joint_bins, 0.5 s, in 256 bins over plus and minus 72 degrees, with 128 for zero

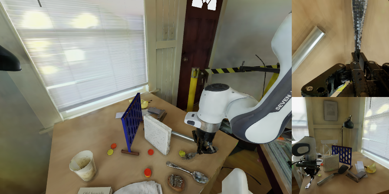R joints 4 11 -1 -154 -3 164 -33, 406 27 38, -1 -1 -100, -65 76 0, 9. Camera 468 434 537, 42 -77 -47, -89 -45 -6

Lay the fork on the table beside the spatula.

127 126 128 128 128 126 127 1
